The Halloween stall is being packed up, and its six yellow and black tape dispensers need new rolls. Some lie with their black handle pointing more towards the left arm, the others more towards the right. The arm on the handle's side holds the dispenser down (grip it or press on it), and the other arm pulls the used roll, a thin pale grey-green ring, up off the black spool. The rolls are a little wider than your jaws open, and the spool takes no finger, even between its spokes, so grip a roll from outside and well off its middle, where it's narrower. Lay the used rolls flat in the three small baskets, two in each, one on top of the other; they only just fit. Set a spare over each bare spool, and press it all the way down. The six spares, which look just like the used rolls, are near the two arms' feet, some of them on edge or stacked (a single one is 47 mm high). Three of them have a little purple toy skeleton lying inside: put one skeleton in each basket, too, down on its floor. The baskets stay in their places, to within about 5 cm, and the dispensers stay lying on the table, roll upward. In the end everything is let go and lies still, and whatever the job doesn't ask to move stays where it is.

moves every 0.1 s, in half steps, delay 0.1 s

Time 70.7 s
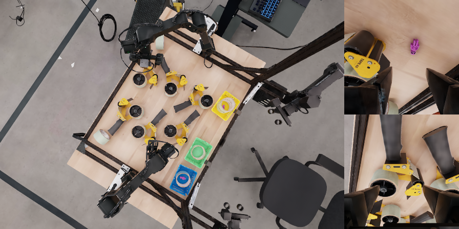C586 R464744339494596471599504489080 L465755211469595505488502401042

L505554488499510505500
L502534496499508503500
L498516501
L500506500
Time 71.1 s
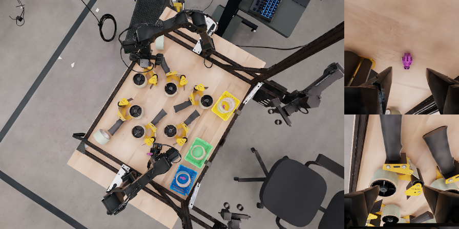C586 R464744338494596471599504489080 L466764208466594507479500402042

hold
hold
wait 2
L494512501
L491522501
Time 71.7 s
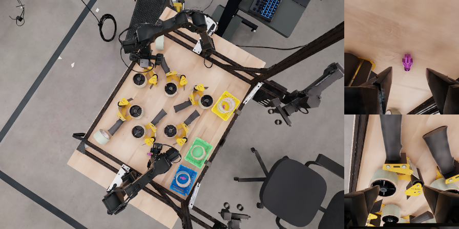C586 R464744338494596471599504489080 L466765208466594507479500402042

L487528501
L490530503
L492526502
L494520501
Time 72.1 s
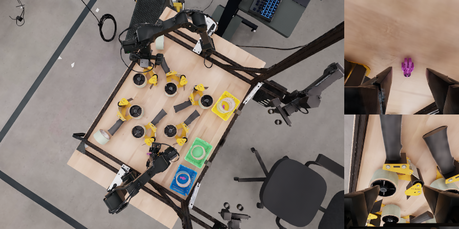C586 R464744338494596471599504489080 L464770209466594507479500402042

L497510502501500497460
L498504501502500499460
L500500500500500500470
L500500500500500500489
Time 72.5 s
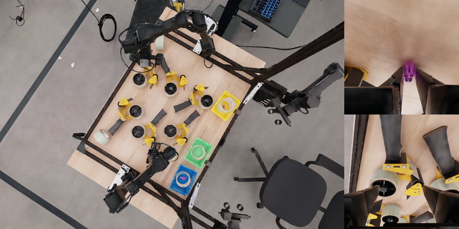C586 R464744338494596471599504489080 L463772209466594508479501402012

L500500500500500500489
L500500500500500500489
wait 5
R504500484500504500500 L502484499
R508500470500510500500 L500466500
R518500429497518499495 L525454504500498496490
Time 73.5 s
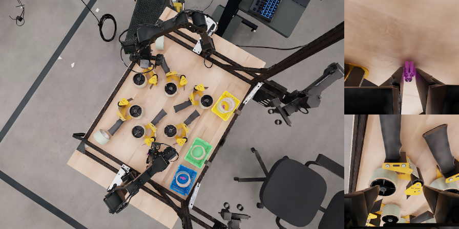C586 R464745337493596472599504488080 L463770209466594508479501402012

R524498400496526500495 L549452504499498494490
R530498382495530499492 L584446504497498488490
R530498382495532499495 L604444503496498486490
R531500379495532499495 L619452504497498483490
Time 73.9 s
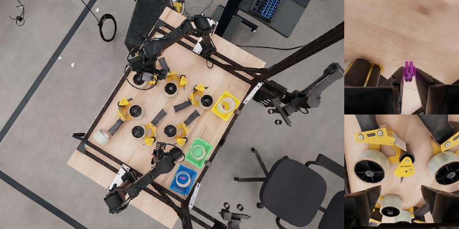C586 R469744317488595472596503471072 L475760210471596507480501402012

R529498380496532500500 L627464506499498482490
R529504380495532499500 L627482506497498483490
R529508380493532500500 L631490506496498481490
R528518386495530499500 L629496505496498481490
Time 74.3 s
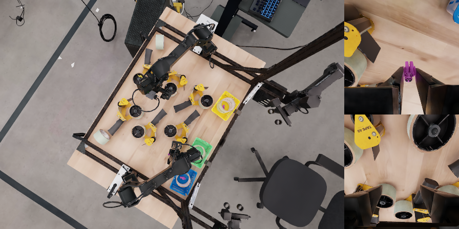C586 R475745294482595473587503451069 L500755211483598504481501402012

R526524391496530500500 L630498504497498483490
R521526411497524499500 L623498504497500483490
R519524426497520499500 L615496506497498483490
R510514454497512499500 L592502506497498488490
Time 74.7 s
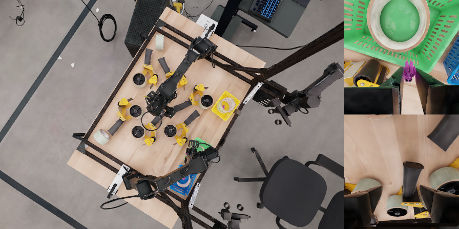C586 R480750274476594475576502435069 L525755212494600502482501402012

R506510471497508499500 L570508505499498491490
R502504487 L539532500
R500502496 L517552501
L503566501
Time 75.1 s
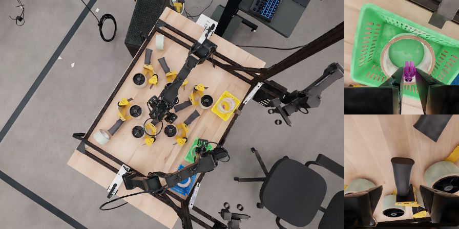C586 R481752269475594475573501432069 L537759213500600501483501401012

L503564501
L502548499
L500532500
L500514500
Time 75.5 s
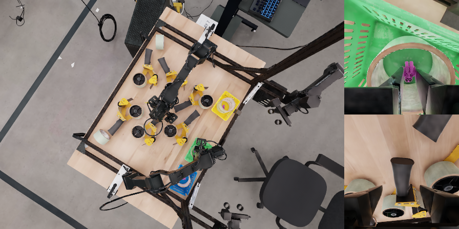C586 R481752269475594475573501431069 L537770213499600501483501401012

L500506500
hold
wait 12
L502500499499500498514
L500500500500500500511
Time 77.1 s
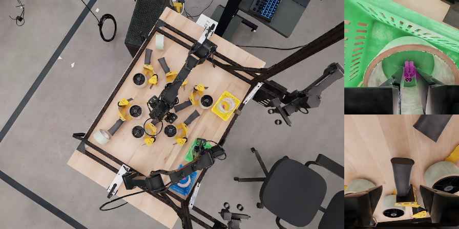C586 R481752269475594475573501431069 L537771213499600501483501401012

L500498500500500500509
hold
L500480500
L498464501
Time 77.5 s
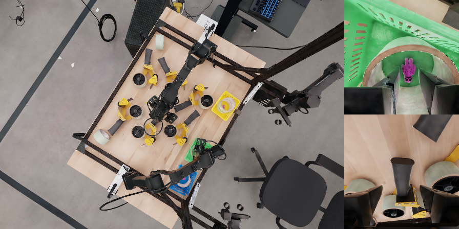C586 R481752269475594475573501431069 L537771213500600501483501401021

L500434500
L498416501
L470432508501498497517
L446456515500496496517
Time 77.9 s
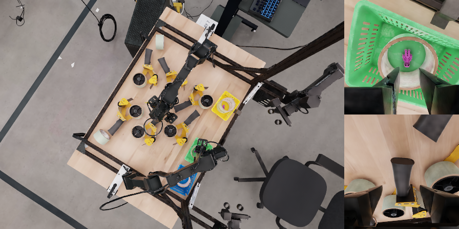C586 R481752269475594475573501431069 L536758213500600501483501401024

L410484528499494494540
L392490534501492490531
L378498537500492488523
L377498536500490488507
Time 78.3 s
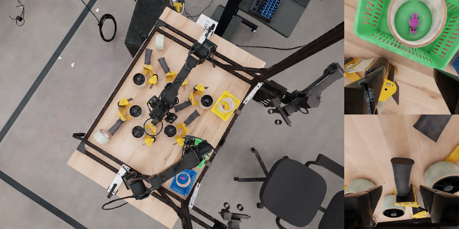C586 R481752269475594475573501431069 L518754219505600501488502401065

L377498536500490488500
L378498537503492489500
L377500536501492490500
L377500536500492488500
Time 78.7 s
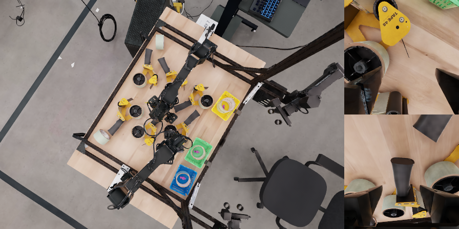C586 R481752269475594475573501431069 L493753226513599502495503400069

L377500536500492488500
L378500537503492489500
L376500538503490489500
L375500537500490488500
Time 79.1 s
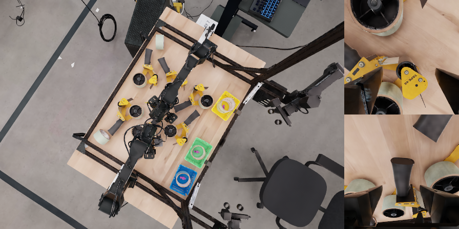C586 R481752269475594476573501431069 L468753233521598504502503400069

L380498534500492488500
L383498534503492489500
L403498529502494492500
L419498525500494493500
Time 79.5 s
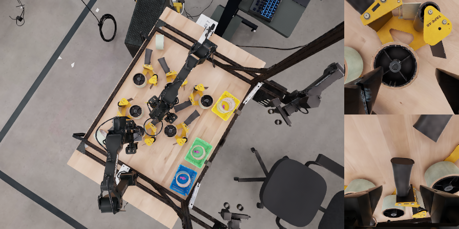C586 R481752269475594476573501431069 L445753240528596506508503400069

L447498517500496496500
L467498510
L487498505
L497500502
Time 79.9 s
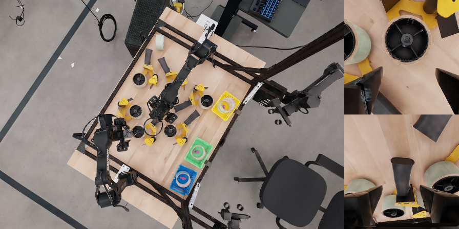C586 R481752269475594475573501431069 L435753242531595506511503401069

hold
hold
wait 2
R499516498 L501514502501500497509
R496532498 L501530502501500497509
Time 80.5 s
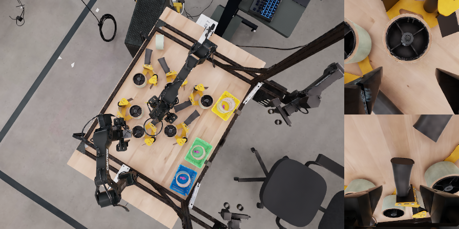C586 R481752269475594475573501431069 L435754243531595506511503401071

R494550494 L511544503502500499506
R494562494 L521550504
R494550494 L525540504
R496532498501500502500 L528528504
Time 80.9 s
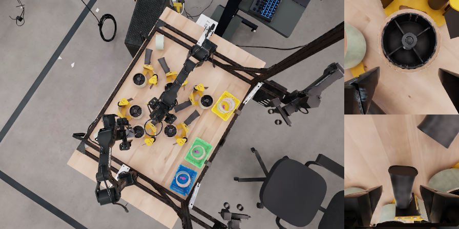C586 R481762268476594476573501431069 L437762243532594507511504401078

R496510498 L525514504
R500504500 L522506501
L511500503
L504500500
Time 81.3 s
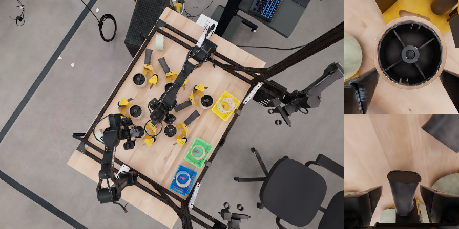C586 R480765268475594476573502431069 L441765244531595507511504401079

R502500499500500500460 L503500501499500498460
R500500500500500500460 L503500501499502498460
R499496498500500500460 L503498501500502500460
R500500500500500500461 L503500501500500500460
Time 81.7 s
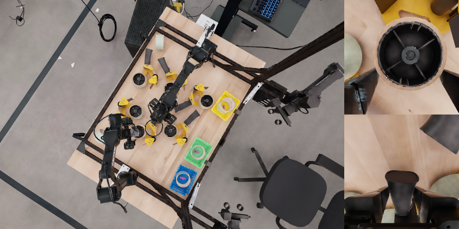C586 R480765268475594476573502432040 L442765244531595507511503401078

R500498500500500500460 L502500499499500498460
R500498500500500500460
hold
hold
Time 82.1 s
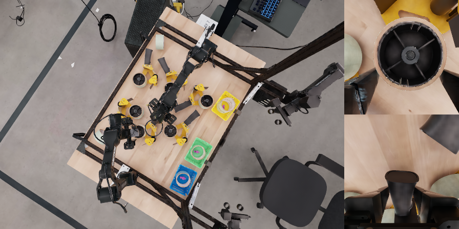C586 R480765268475594476573502432041 L442765244531595507511503401078

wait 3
L499482498
L497464499
L497442499
L498432497
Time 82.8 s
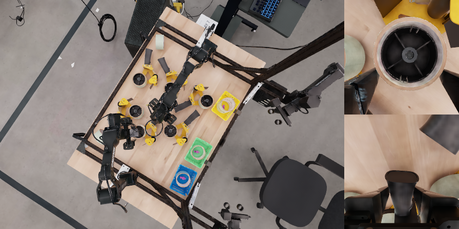C586 R481765268475594476573502432041 L442760244532594506510503401078

L500428496
L498428497
R500502500500500500521 L511448484499506503490
R498502501500500500521 L527466470499510503490
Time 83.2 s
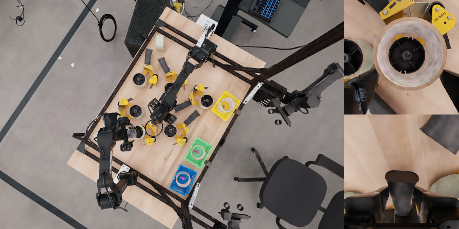C586 R480765268475594476573502432041 L443746243533594506510503401078

R502480503500500500519 L552486443498516501490
R509462507 L570498421498520501490
R507432508500494500508 L583502409498524501490
R508414509500490500507 L588502409498526501490
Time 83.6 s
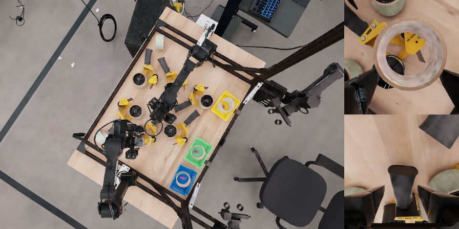C586 R480760268475594476573502432062 L454743231533595501497503400078

R505432536502480499500 L588502406498526501490
R504460562502472499500 L588502406499524503490
R505492599504460500500 L588500406499524503490
R505502622503452501500 L588500409498524501490
